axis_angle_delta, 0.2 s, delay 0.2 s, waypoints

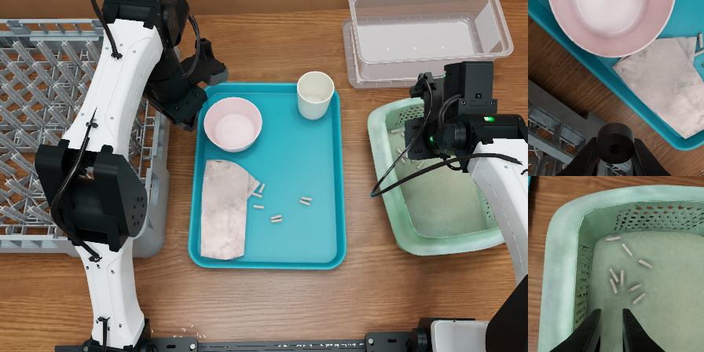R 359 -259 142, 44 -1 -90, 9 -100 5, 13. L 392 157 158, -13 -11 -99, -70 -70 16, 21. Camera 9 19 868, 36 1 -93, -2 -100 -1

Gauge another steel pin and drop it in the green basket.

right position: -0.2 0.3 -0.7; rotation: -0.36 0.90 0.23 1.5; gripper: 1.2
left position: 0.0 0.0 0.0; rotation: -0.28 -0.85 -0.45 0.7; gripper: 0.0
